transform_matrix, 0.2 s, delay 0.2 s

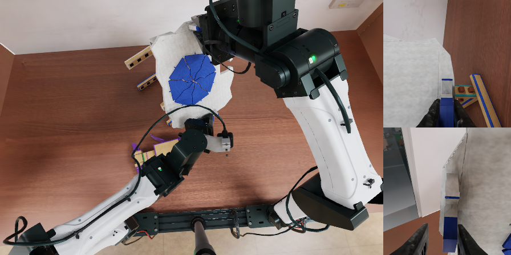R 412 -6 448, 73 49 -47, -47 -13 -87, 23. L 291 -38 218, 78 -51 -38, -49 -10 -87, 9. Camera 72 31 786, 32 -2 -95, -7 -100 0
right matrix: 0.490 -0.469 0.734 0.412 -0.860 -0.125 0.494 -0.006 -0.140 -0.874 -0.465 0.448; gripper: 0.023
left matrix: -0.401 -0.488 0.775 0.291 -0.856 -0.100 -0.506 -0.038 0.325 -0.867 -0.378 0.218; gripper: 0.009

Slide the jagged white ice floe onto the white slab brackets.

right matrix: 0.496 -0.452 0.741 0.373 -0.857 -0.121 0.500 -0.029 -0.136 -0.884 -0.447 0.478; gripper: 0.024
left matrix: -0.346 -0.501 0.793 0.302 -0.829 -0.233 -0.509 -0.023 0.439 -0.834 -0.335 0.255; gripper: 0.000
